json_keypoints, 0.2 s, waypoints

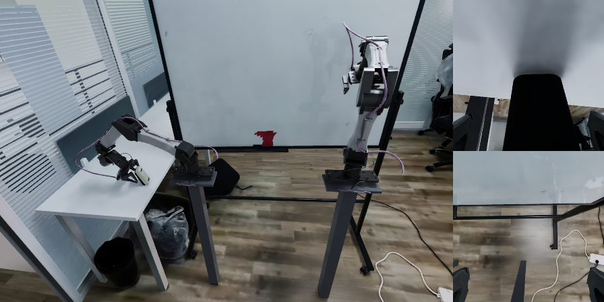R 275 -396 451, 48 0 -88, 0 -100 1, 90. L 87 726 61, 11 -49 -86, 97 25 -2, 88. Camera -855 -7 833, 83 18 -53, 16 -98 -9
{"right": {"points": [217.5, -395.3, 556.8, 274.4, -340.8, 451.0, 274.9, -450.4, 451.5]}, "left": {"points": [73.7, 784.5, 164.4, 139.3, 739.0, 59.7, 34.4, 712.1, 61.8]}}

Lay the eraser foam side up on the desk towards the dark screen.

{"left": {"points": [79.2, 777.2, 162.5, 147.8, 728.0, 61.1, 41.7, 700.7, 61.8]}}
